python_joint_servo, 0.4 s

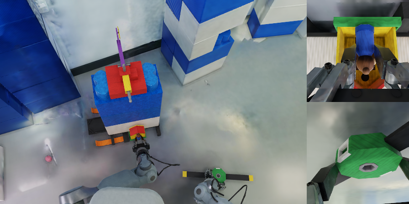R joints -72 37 -17 97 -89 -19 -57, 280 -414 56, 40 -41 -82, 72 70 0, 82. L joints 48 -81 36 -68 126 8 64, 476 28 78, 77 19 -61, -25 97 -1, 24. Camera 52 -42 1570, 40 0 -92, 4 -100 2
right.servo_j([-1.262, 0.654, -0.291, 1.690, -1.553, -0.333, -0.991])
right.gripper.move(0.082)
left.servo_j([0.836, -1.422, 0.633, -1.193, 2.200, 0.147, 1.121])
left.gripper.move(0.024)

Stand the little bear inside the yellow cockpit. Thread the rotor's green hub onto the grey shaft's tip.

right.gripper.move(0.070)
left.servo_j([0.811, -1.421, 0.631, -1.166, 2.182, 0.144, 1.103])
left.gripper.move(0.012)
